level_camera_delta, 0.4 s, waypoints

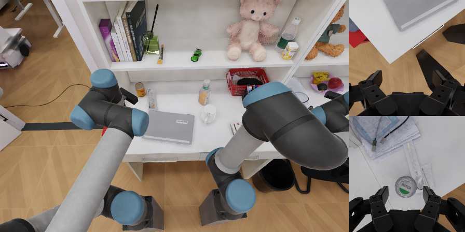R 712 802 502, 18 94 30, 87 0 -50, 60. L -243 693 406, -2 100 -3, 80 0 -59, 85. Camera 993, -2 84 55, 100 2 0

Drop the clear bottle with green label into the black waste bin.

R503526507499500501476
